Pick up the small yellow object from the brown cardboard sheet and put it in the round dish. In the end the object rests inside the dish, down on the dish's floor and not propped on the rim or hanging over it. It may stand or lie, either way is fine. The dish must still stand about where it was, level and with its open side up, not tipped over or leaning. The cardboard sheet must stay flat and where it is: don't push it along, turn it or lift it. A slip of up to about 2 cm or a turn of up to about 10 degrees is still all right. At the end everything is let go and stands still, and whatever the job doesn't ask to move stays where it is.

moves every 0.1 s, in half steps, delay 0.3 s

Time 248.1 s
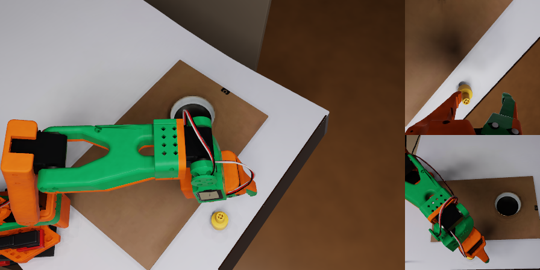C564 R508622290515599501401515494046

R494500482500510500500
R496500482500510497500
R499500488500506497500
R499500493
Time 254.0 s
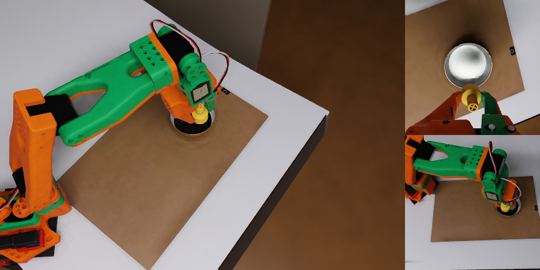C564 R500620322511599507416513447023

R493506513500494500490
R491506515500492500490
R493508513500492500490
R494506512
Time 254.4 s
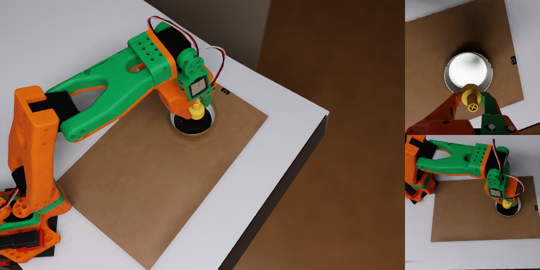C564 R499621324510599507418512443023

R496502508
R498500504
hold
hold
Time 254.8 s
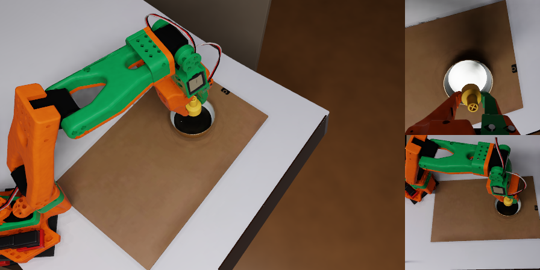C564 R498622326509599507420512441023

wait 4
R498514501
R498524501
R497524500
R497516500
R497512500
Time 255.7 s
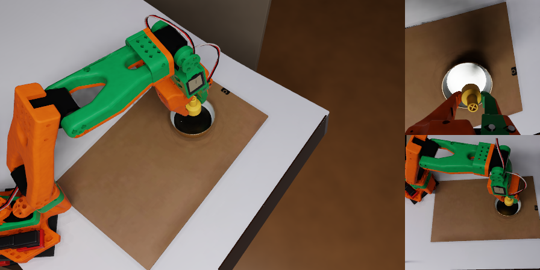C564 R498625326510599508421512440023

R499514498
R499516498
R499516498
R500514500
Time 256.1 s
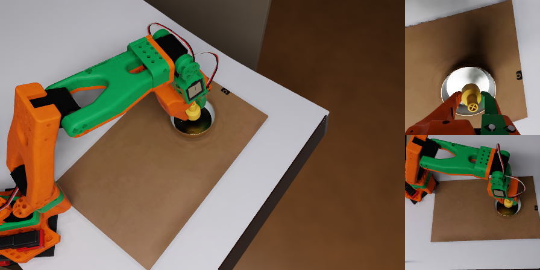C564 R498628326510599508421513440023

R500508500
hold
hold
hold
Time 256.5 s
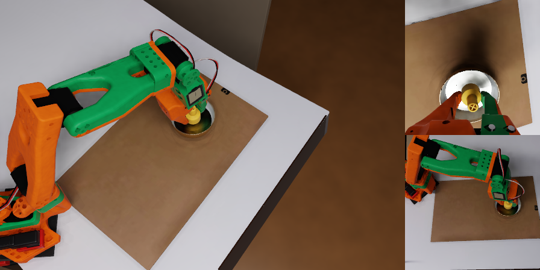C564 R498630326510599507421512440023

hold
R499500498498500501514
R496500498498500501509
R496496498500500500505
R496492495
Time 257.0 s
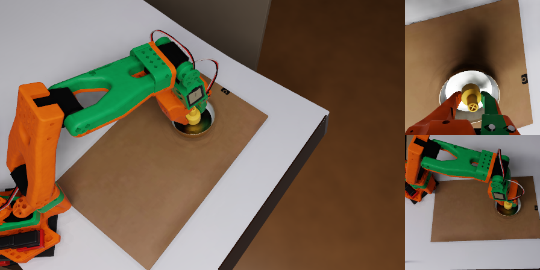C564 R498631326510599507421512440025

R498468497
R499442498502500499500
R495430497507500489500
R487426490512500486500
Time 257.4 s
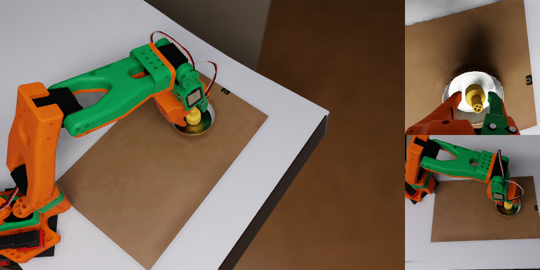C564 R496630325506600505420508440031

R477446480512500486500
R471468477512500486500
R475478481509500488500
R482482486507500489500
